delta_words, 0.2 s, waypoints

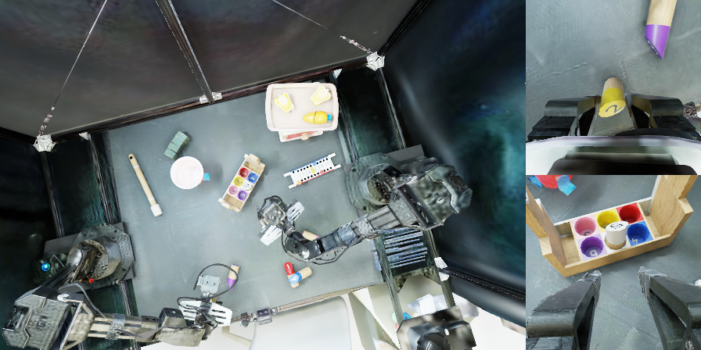R 4 885 -6, -54 62 57, 72 0 69, 29. L -165 955 -321, -1 100 2, 98 1 -18, 26. Camera 1002, 0 100 9, 100 0 0

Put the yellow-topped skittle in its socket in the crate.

R right 0 open 1 L left 2 up 37 tipaway 0 close 26
